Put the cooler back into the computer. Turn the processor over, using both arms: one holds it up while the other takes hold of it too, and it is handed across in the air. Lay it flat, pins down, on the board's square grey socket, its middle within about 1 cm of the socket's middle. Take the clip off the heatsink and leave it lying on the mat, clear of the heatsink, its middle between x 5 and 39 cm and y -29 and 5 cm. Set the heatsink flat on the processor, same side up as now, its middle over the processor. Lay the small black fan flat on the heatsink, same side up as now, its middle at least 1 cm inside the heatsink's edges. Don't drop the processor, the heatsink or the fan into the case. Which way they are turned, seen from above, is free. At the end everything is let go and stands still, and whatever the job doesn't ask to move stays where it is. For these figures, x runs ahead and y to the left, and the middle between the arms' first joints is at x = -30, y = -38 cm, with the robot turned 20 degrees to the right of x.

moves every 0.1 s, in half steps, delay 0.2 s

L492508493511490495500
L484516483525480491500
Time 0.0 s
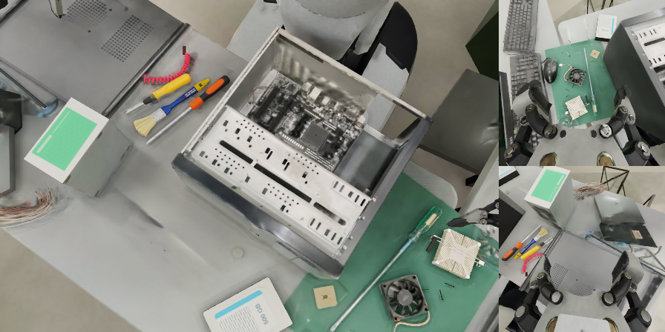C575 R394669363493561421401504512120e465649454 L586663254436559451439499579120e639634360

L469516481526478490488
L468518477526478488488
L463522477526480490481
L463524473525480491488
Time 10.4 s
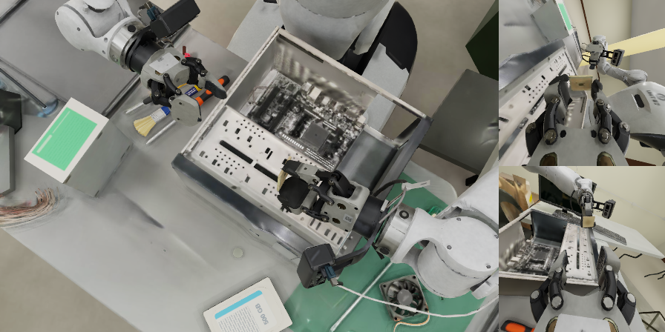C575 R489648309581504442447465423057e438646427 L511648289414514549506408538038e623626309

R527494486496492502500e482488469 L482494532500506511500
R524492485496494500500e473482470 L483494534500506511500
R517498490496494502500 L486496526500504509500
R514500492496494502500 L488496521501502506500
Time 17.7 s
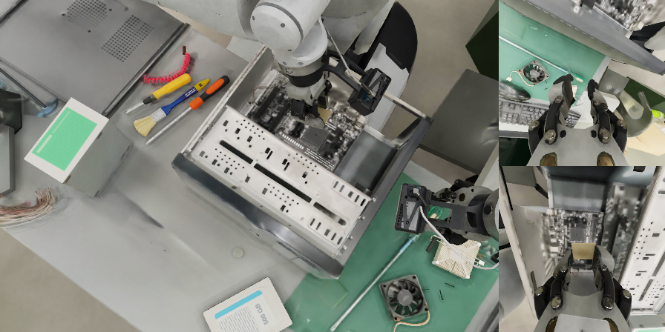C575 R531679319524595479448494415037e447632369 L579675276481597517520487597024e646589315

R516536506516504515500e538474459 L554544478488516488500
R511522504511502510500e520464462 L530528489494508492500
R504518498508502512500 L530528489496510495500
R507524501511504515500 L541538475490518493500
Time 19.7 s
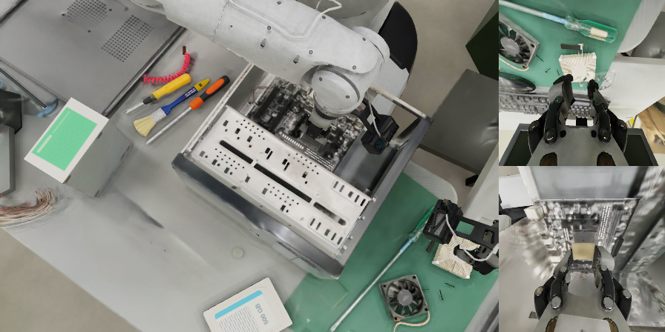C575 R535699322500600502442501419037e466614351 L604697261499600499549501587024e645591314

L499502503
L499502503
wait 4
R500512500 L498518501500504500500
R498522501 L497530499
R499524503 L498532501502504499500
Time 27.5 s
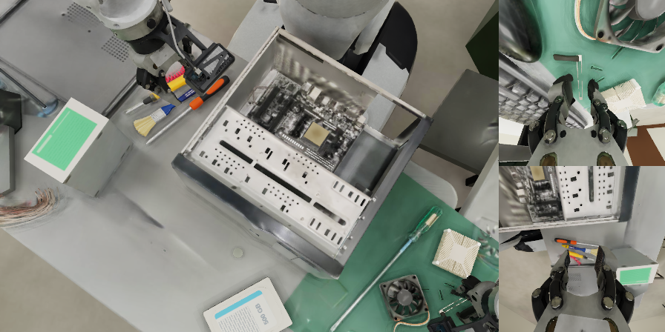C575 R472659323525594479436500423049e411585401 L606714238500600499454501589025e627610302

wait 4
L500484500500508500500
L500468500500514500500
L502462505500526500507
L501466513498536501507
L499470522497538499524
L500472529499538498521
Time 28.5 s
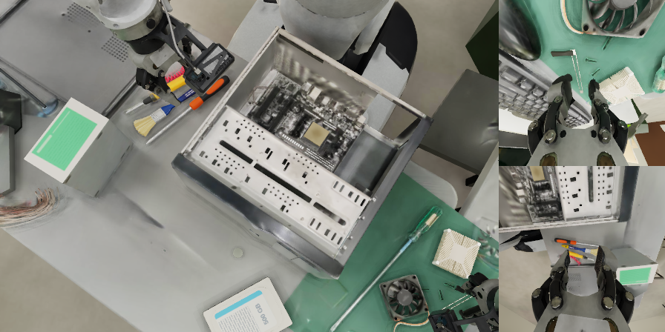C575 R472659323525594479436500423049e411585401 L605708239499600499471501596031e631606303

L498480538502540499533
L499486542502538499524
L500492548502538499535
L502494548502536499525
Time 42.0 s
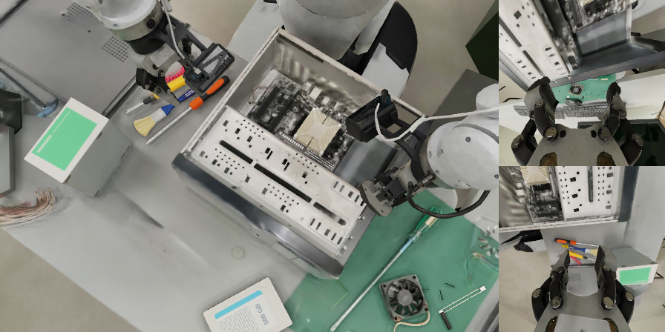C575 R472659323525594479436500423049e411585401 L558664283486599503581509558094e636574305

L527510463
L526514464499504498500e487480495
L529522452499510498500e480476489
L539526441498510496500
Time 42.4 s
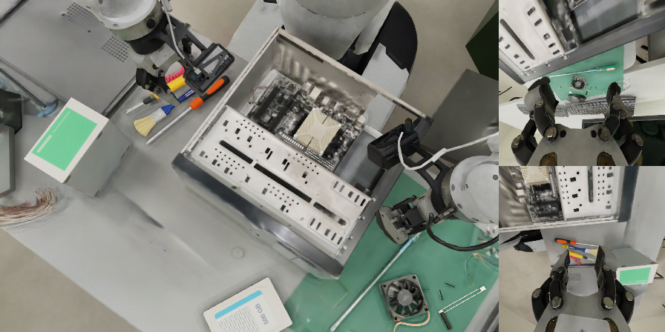C575 R472659323525594479436500423049e411585401 L565668272486599502585511552094e634568305

L526518466
L523524468499504498500
L523532454499510498500e453470473
L534538445500510496500e441470467
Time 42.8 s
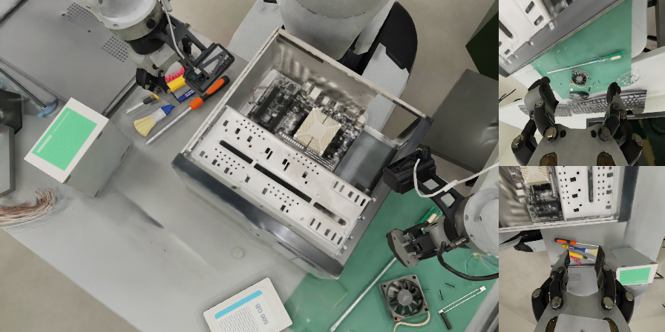C575 R472659323525594479436500423049e411585401 L569671264487599501588511547094e630566302

L528524465499506494500
L522532470499504494500
L515544460498510495500
L519550450497512493500
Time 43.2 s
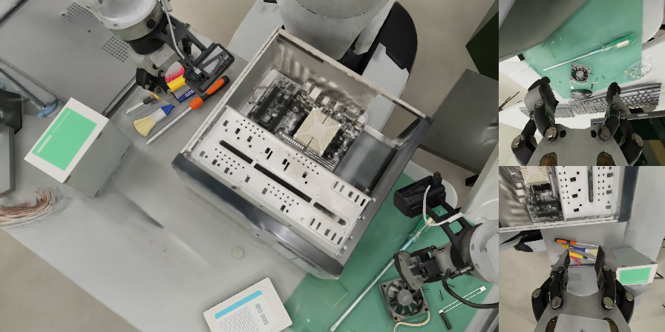C575 R472659323525594479436500423049e411585401 L574678256489599502590509542094e622563297

L511532471500506496500
L506536473500504496500
L501550464499508494500
L505556463498510490500
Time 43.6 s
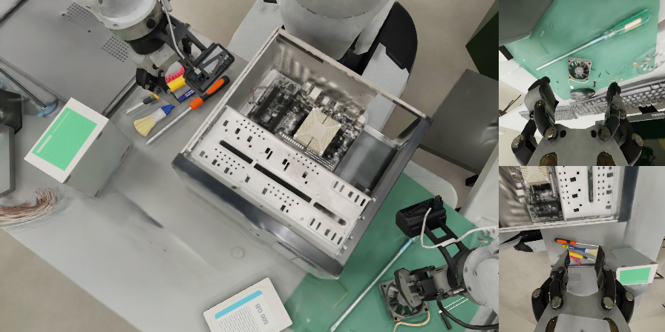C575 R472659323525594479436500423049e411585401 L576687247493600501594506535094e612568291

L505538476499506494500
L502534486500504496500
L501534487
L500532491499504498500
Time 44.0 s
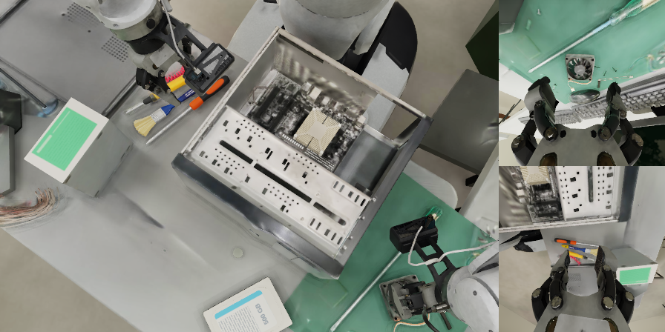C575 R472659323525594479436500423049e411585401 L577694242497600500595503531094e606573288

L500526491
L501520493501502497500
L499516494
L498514495
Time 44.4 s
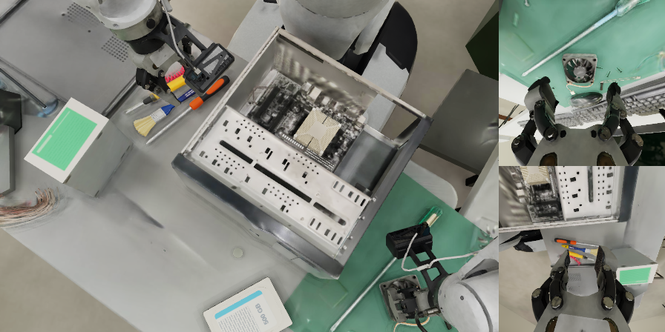C575 R472659323525594479436500423049e411585401 L577700240499600500596501529094e602577286

L498512496
L498512496500502500500
L498512496
L498510496
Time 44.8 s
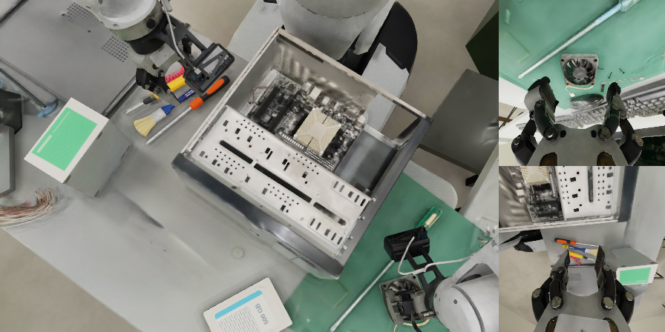C575 R472659323525594479436500423049e411585401 L577703239499600500596501528094e600579285

L499504498
hold
hold
hold
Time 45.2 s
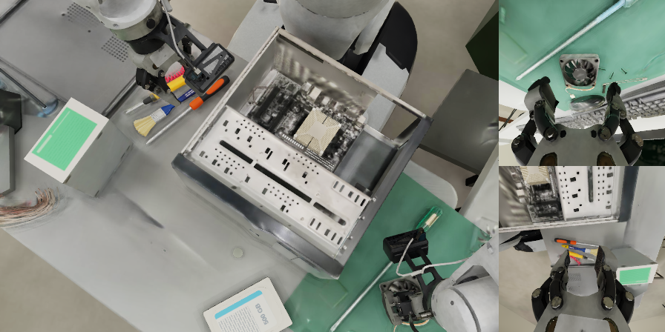C575 R472659323525594479436500423049e411585401 L577704239499600500596500528094e599581285

L498516501
L498528501
L499532503
L500526500
L500520500
L500516500
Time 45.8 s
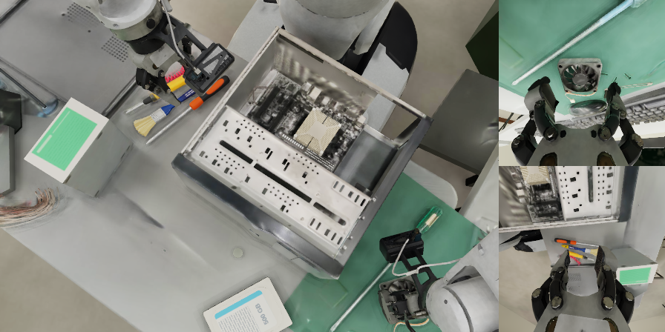C575 R472659323525594479436500423049e411585401 L576709239499600501596501527094e597585285

L497514499
L497514499
L500512500
L500512500
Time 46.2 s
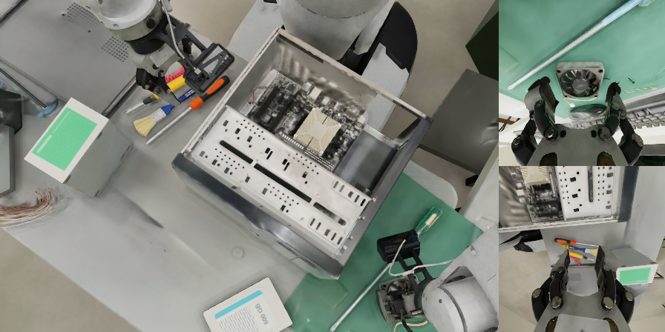C575 R472659323525594479436500423049e411585401 L576712239499600500596501527094e596587285

L500510500
L498504501499498498460
L499500498499498498460
L497500499500500500460
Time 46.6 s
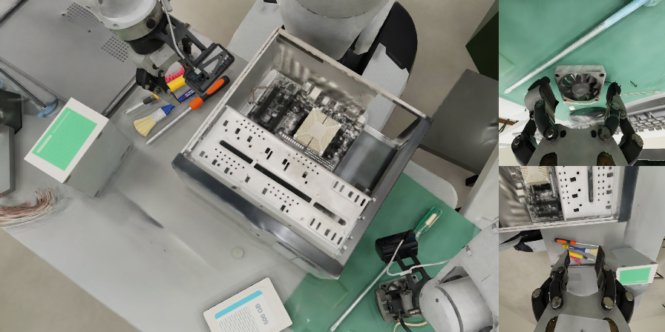C575 R472659323525594479436500423049e411585401 L577714239500600500596500528082e595589285

L498500501500500500460
L500500500500500500460
L500500500500500500460
hold
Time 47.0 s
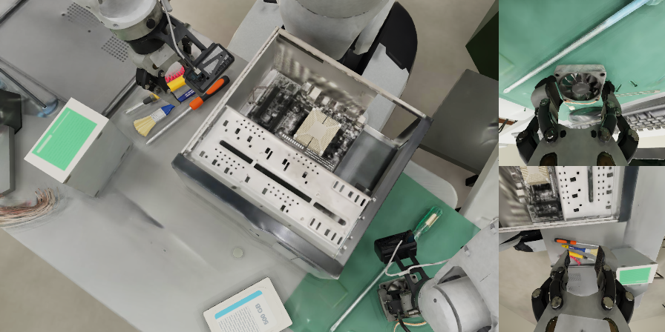C575 R472659323525594479436500423049e411585401 L576714239500600500596500528077e595588285

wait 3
L500478500
L500456500
L501418497
L502394499
L493384510496496506490
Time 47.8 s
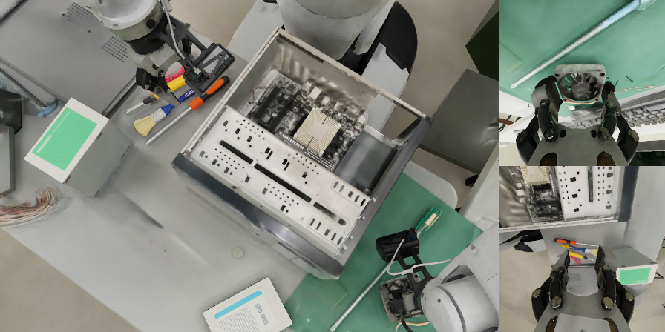C575 R472659323525594479436500423049e411585401 L576705240500600501596499528077e599581286

L487388525495494509490e579426534
L480396544495490509490e588440544
L469398553495488513490
L460408566495490513490
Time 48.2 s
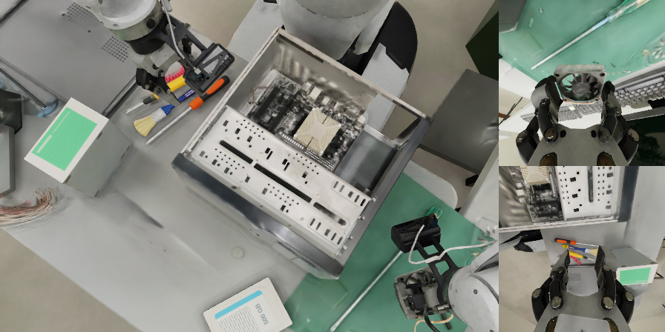C575 R472659323525594479436500423049e411585401 L574681246496600498594504534077e614567293

L459420575496488511490
L460440571498492510490
L461456559499496507490e518474525
L464462556498496505490e501464517
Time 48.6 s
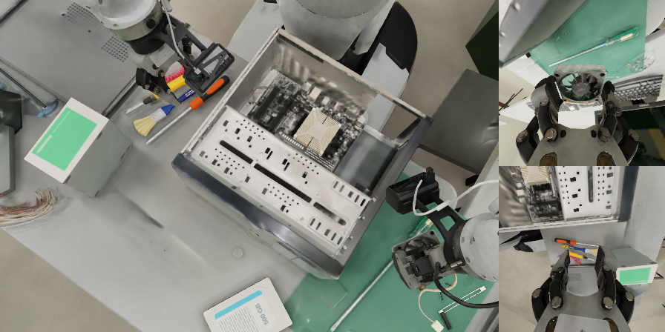C575 R472659323525594479436500423049e411585401 L568668259491599495591510541077e625561300

L482474532
L481480535
L473480547500498500490e484466507
L464476560500498500490e473454508
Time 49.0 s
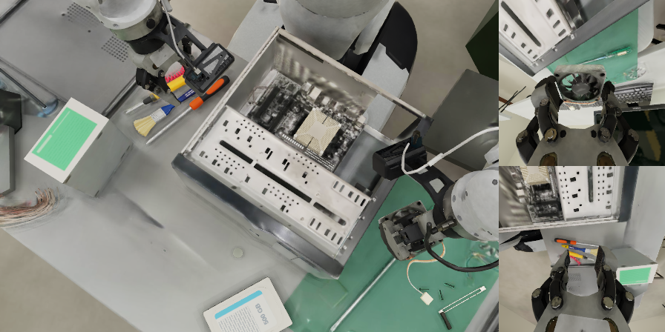C575 R472659323525594479436500423049e411585401 L562662268489599494589513543077e627556304

L482482537
L480488538500498500490
L469486549500494500490e460456505
L464484560e448446506
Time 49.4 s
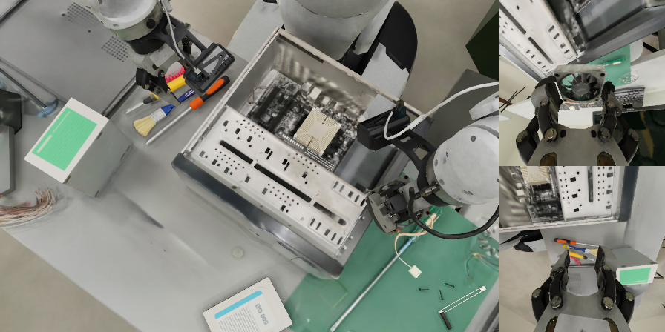C575 R472659323525594479436500423049e411585401 L557659278489599495588512546077e622550305

L482490537498500496490
L481496540501496497490
L470498551501492497490
L467502563503494497490
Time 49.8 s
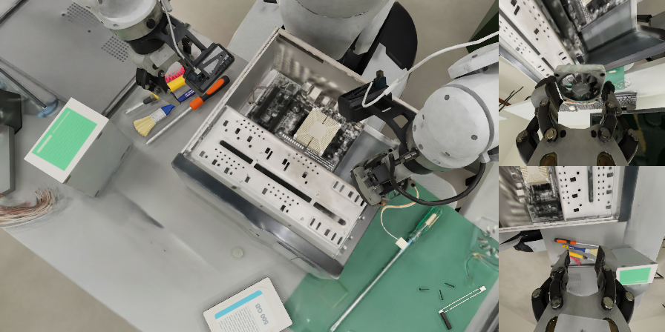C575 R472659323525594479436500423049e411585401 L551657288489599495586512549077e615543305

L480502542
L481510541501494497490
L474518554503486497490
L472522565504488494490
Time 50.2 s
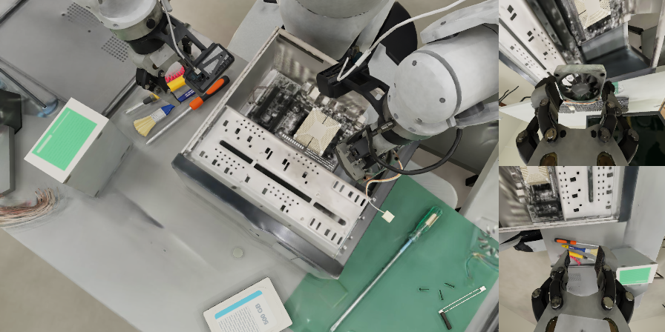C575 R472659323525594479436500423049e411585401 L545657298491599495583510555077e606539304

L484514542503494497490
L485522540503494497490
L480534548504484494490
L479540560505484491490
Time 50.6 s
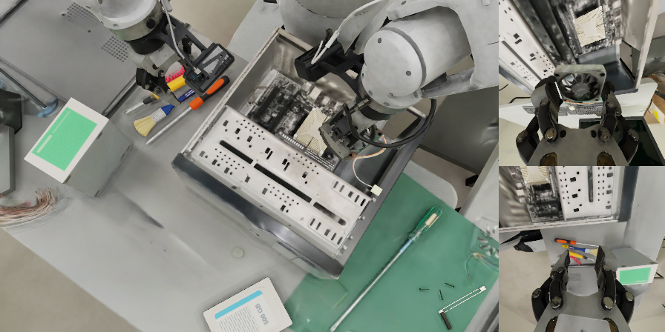C575 R472659323525594479436500423049e411585401 L540661308494600497578507562077e594539301

L484526538502492495490e457528478
L486536528501490497490e465540472
L484554532504482498490
L489564538505482496490
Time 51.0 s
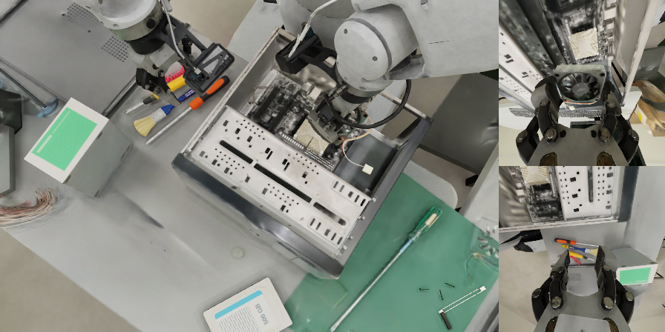C575 R472659323525594479436500423049e411585401 L537668316497600498571503571077e582544297

L493540523503488497490
L499544512502492499490
L498560501500488500490
L505566502501488497490
